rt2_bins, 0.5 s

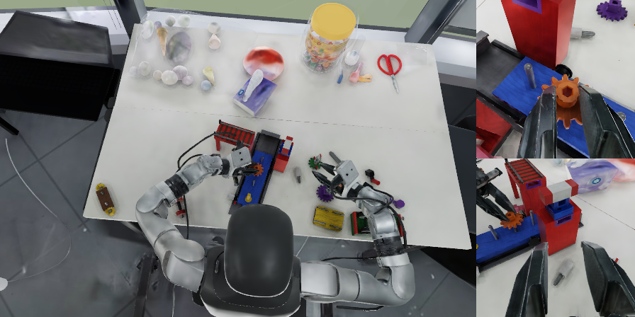R 299 -174 159, 61 70 -38, 75 -66 0, 26. L 321 1 70, 25 -83 -50, -96 -30 1, 17. Camera -41 37 993, 39 2 -92, 9 -100 2

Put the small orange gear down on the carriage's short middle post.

0 128 128 128 128 128 128 177 128 128 128 129 127 128 252
